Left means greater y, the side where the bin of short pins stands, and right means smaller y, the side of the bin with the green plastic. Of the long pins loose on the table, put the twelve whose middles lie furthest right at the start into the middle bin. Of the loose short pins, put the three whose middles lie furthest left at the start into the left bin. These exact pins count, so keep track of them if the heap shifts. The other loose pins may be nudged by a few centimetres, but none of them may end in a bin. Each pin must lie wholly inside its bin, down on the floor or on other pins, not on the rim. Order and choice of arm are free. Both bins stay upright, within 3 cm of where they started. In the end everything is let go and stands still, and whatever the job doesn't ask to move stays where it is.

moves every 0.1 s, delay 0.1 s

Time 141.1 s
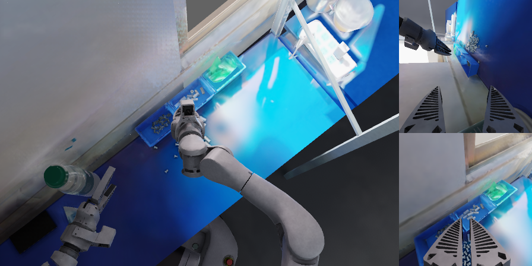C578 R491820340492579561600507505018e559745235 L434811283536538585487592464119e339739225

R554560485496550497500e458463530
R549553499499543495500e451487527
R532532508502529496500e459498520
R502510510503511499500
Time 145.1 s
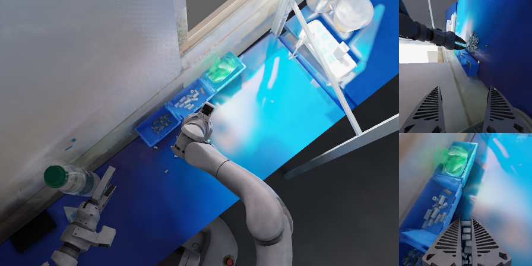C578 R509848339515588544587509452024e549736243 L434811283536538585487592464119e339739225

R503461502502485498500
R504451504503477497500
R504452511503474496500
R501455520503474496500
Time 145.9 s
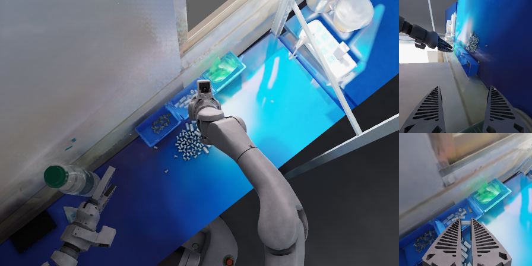C578 R504826357488585552598502519024e549726243 L434811283536538585487592464119e339739225

R490538515500482498500
R490537509500490499500
R493529505500495499500
R493518504
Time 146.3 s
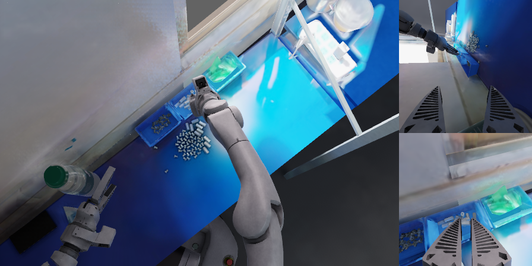C578 R501840362481586548593499537024e540735246 L434811283536538585487592464119e339739225

R496508503
R498502502
R499499503
R500499502
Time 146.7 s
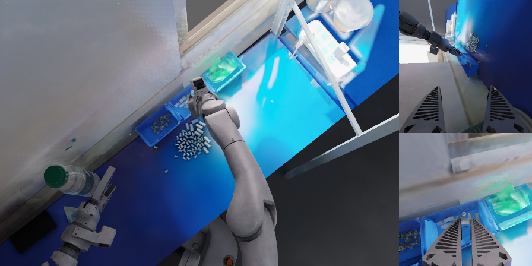C578 R500842363481585548593499538024e538738247 L434811283536538585487592464119e339739225

hold
hold
R501499502
R501499502
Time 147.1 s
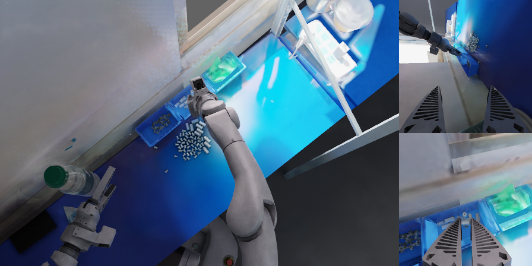C578 R500842363481585548593499538024e538738247 L434811283536538585487592464119e339739225

hold
hold
hold
R499497499500500500514
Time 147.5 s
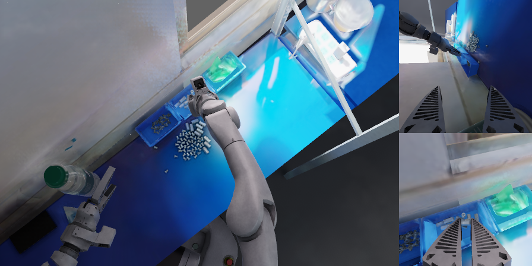C578 R500842363481585549593499537024e538737247 L434811283536538585487592464119e339739225

R500493498500500500510
R503475494499500500506
R504459490
R509460471498503499500
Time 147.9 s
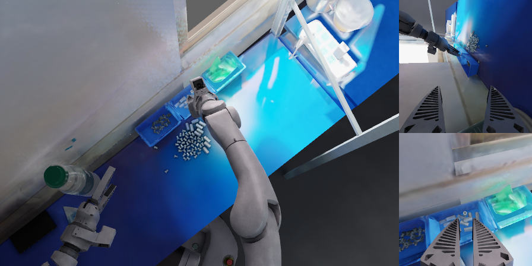C578 R500837361481586548592499538033e541733246 L434811283536538585487592464119e339739225

R511468453496504499500
R510489445495503499500e542484479
R508506445495504499500e537501479
R501529460494504499500
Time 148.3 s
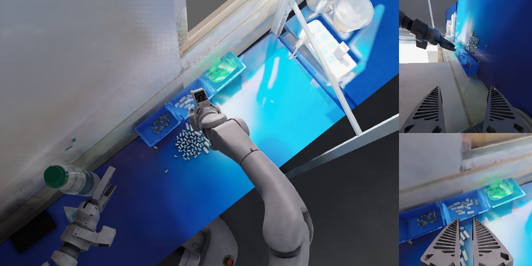C578 R504830339486589543594498533033e555723241 L434811283536538585487592464119e339739225

R493538483496503500500
R490530497497502500500
R492521501
R494510501
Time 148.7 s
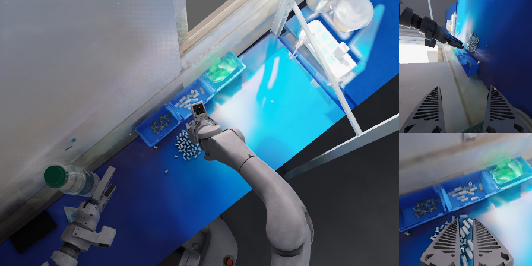C578 R503840337488590541595499531033e556728240 L434811283536538585487592464119e339739225

R497505497
R499502498
R499501498
R499501498
R499501498
R500501498
hold
R496506507499501500500
R493512516
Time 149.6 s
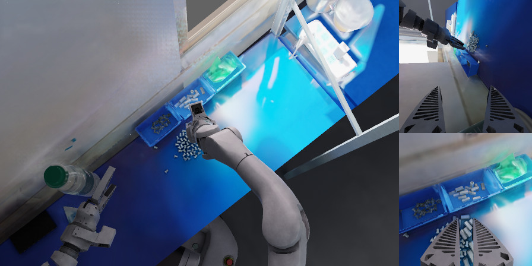C578 R502843337488591540595499530033e554730241 L434811283536538585487592464119e339739225

R493511510
R497508503
R500506501
R501505502
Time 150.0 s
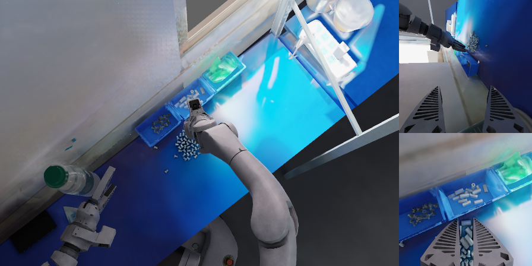C578 R500846341488591539596500530033e549733243 L434811283536538585487592464119e339739225

R501505502
R501505502
R500504502
R500502503
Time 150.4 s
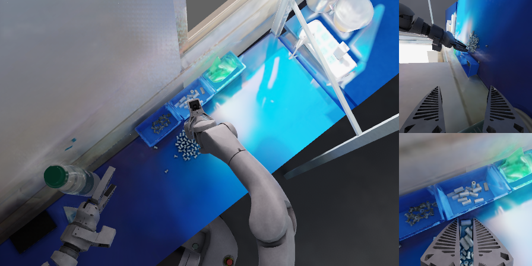C578 R500848340488591539595500530033e548735244 L434811283536538585487592464119e339739225

R500501503
R501500503
R501499503
R501499503
R501499503
R500499502
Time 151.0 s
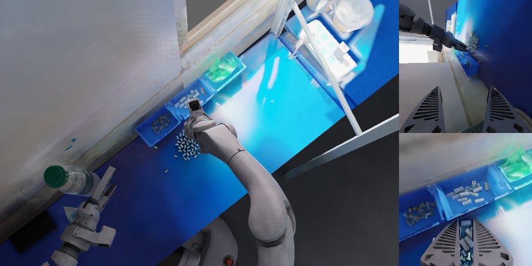C578 R500849341488591539595500530033e548735244 L434811283536538585487592464119e339739225

hold
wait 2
R500500500500501500485
R500500500500501500485
R499500499500500501493
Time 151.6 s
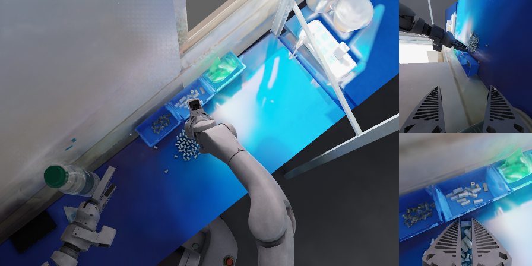C578 R500849341489591540596499529024e548735244 L434811283536538585487592464119e339739225

R498500499500500501494
R500500499500501500494
R500500500500500500504
R501487497
